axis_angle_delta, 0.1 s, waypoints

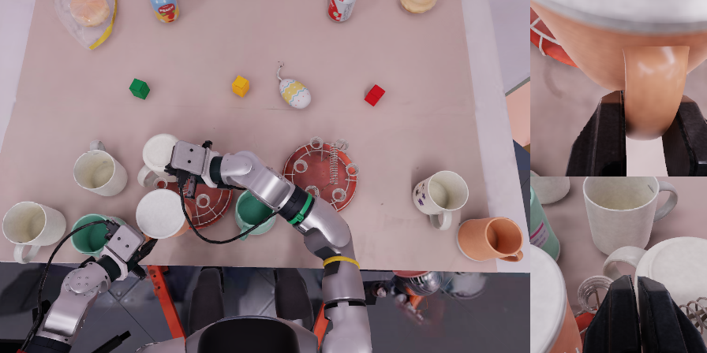R 335 163 171, 14 90 -42, 99 -15 1, 3. L 211 216 82, 57 -48 -67, -64 -77 0, 16. Camera 137 -5 853, 26 -3 -97, -2 -100 2

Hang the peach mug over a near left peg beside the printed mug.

right position: 0.2 -0.4 -1.2; rotation: -0.83 0.41 -0.39 2.2; gripper: 0.3
left position: -0.2 -0.2 -1.0; rotation: 0.62 0.78 -0.10 2.4; gripper: 0.0
